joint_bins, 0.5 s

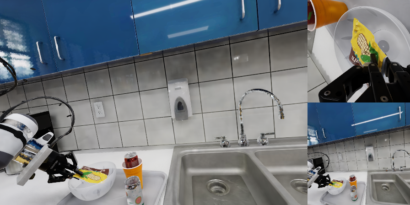R joints -4 -3 35 -151 -64 134 43, 426 107 115, 41 -53 -74, -44 60 -67, 15. Camera -64 -371 430, 97 23 -11, 21 -97 -15

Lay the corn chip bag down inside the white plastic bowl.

128 129 128 129 128 127 127 85
